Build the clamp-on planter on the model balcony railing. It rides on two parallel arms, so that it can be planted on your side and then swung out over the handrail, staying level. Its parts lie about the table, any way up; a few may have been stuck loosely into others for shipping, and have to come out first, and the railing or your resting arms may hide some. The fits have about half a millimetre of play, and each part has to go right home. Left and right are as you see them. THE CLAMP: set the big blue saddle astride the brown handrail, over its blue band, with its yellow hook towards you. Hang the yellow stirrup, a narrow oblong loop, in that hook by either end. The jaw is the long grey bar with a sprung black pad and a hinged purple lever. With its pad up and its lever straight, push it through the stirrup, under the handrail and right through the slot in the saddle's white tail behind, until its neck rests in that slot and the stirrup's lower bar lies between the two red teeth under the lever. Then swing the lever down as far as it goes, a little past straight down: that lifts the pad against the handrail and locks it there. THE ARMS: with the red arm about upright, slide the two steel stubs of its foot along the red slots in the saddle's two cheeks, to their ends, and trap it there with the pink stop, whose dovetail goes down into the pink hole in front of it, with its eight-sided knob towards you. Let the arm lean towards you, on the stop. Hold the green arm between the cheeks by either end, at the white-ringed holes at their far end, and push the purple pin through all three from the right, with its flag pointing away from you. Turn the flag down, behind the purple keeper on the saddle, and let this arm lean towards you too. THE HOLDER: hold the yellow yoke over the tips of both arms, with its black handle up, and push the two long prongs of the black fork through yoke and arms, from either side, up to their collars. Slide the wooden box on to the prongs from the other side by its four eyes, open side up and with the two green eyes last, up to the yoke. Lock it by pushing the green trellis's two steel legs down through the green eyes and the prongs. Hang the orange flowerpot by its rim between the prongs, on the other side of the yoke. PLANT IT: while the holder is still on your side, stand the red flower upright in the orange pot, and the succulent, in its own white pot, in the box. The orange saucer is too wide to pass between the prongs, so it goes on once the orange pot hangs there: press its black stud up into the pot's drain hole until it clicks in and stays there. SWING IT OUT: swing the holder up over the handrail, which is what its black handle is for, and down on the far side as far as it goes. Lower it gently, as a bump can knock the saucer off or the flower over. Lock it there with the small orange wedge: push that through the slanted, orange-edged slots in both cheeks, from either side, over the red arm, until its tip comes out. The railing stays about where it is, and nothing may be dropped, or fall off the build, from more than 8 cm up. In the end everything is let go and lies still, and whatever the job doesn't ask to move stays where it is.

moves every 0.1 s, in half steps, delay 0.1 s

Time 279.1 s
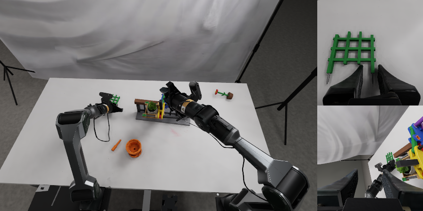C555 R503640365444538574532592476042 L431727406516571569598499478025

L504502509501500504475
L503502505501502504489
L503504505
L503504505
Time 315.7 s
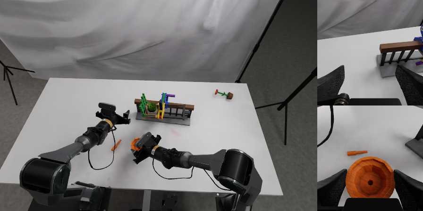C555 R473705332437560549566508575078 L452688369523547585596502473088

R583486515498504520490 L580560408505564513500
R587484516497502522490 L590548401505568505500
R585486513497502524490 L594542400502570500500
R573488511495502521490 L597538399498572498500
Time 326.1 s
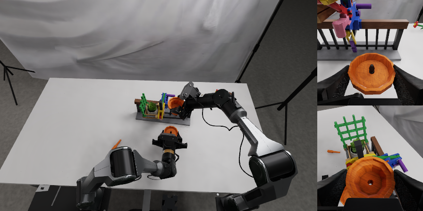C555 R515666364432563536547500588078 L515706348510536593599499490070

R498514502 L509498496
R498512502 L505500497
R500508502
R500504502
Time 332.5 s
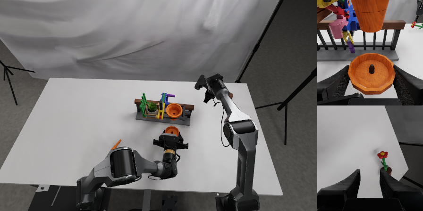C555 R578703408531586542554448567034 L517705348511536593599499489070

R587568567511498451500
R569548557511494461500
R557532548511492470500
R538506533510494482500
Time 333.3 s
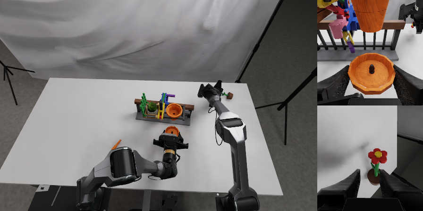C555 R594720418553571546532433567034 L517705348511536593599499489070

R510484509506500499500
R509486506
R507490504
R504492501
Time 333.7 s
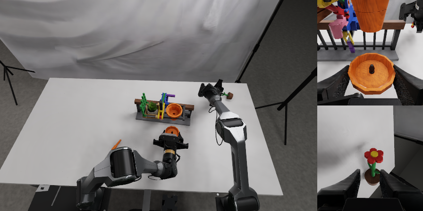C555 R595719419553570547532432566034 L517705348511536593599499489070

R502492502
R500492502
R500494500
R500494500
R500496500
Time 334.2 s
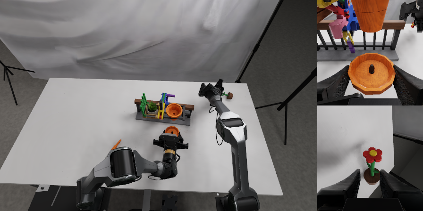C555 R595719420553570548532431565034 L517705348511536593599499489070

hold
hold
hold
R508512508
R517520516
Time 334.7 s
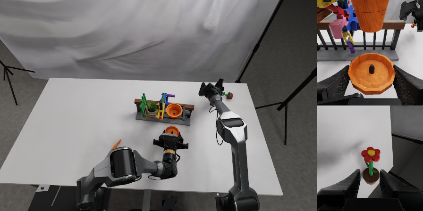C555 R595718420553570548532431565034 L517705348511536593599499489070

R520526519
R519532515
R514534511
R508530510
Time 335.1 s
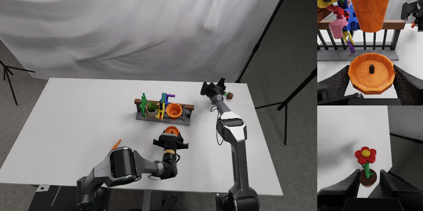C555 R599720423554569549532430564034 L517705348511536593599499489070

R506526510
R506526510
R506526510
R506526508
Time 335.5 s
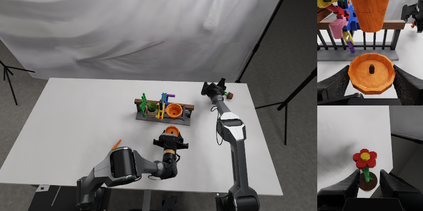C555 R600722425553569549532430564034 L517705348511536593599499489070

R503522503496498499494
R500518498496500499494
R498516498
R497514497
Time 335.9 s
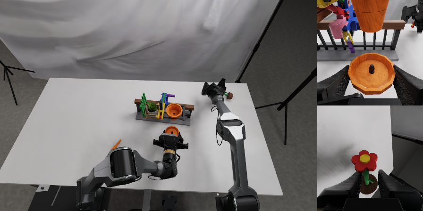C555 R601723426553569549531430564028 L517705348511536593599499489070

R497514497
R497512497
R498508498498500500472
R498504498498500500472
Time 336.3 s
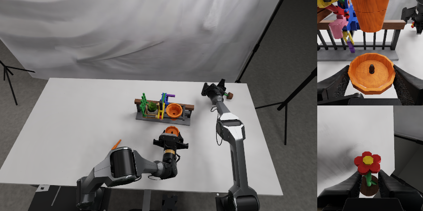C555 R601725425553569548531431565021 L517705348511536593599499489070

R498500500498500500487
R498500500498500500493
R498498500500500500493
R498498498500500500493
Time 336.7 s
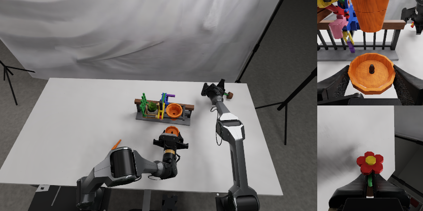C555 R601725426553570548531431565009 L517705348511536593599499489070

hold
hold
hold
hold
hold
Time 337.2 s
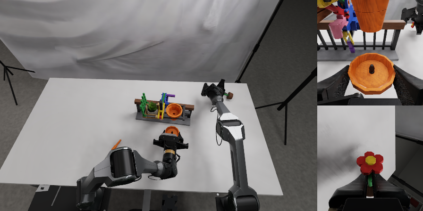C555 R601725425553570548531431565009 L517705348511536593599499489070

hold
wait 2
R498474498500500502493
R495448493497500503493
R461428473491494521493
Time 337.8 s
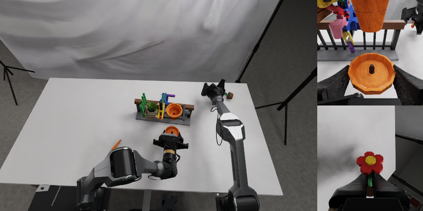C555 R601724425553570547532432565009 L517705348511536593599499489070

R428418457488488536493
R400406453494484546493
R385400455500480547493
R381398455502480546493
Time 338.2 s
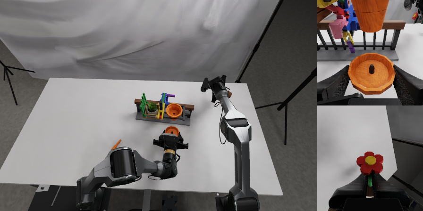C555 R591710418537581545541442570009 L517705348511536593599499489070

R383396453506480544493
R388394450506478544493
R391394447509478543493
R390394440509476543493
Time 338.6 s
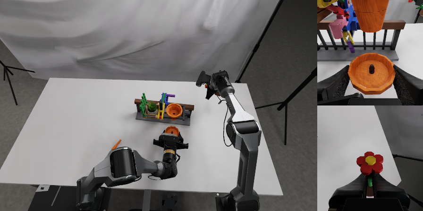C555 R572692410512586550548451573009 L517705348511536593599499489070

R392396434509476543493
R391400428508474545493
R390402424508472545493
R390408418506470546493
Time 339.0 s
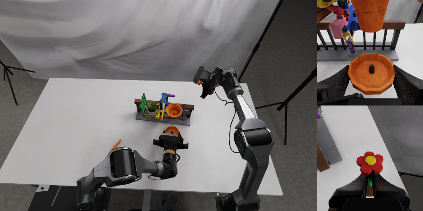C555 R555675399486583553550460576009 L517705348511536593599499489070

R391412412505468548493
R386422404503466552493
R385428400500466553493
R383446400495468556493
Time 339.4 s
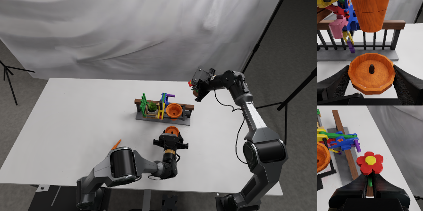C555 R537661383456575550547472584009 L517705348511536593599499489070

R381458399489468559493
R398482417486474552493
R414498435484480545493
R449518464489480528493
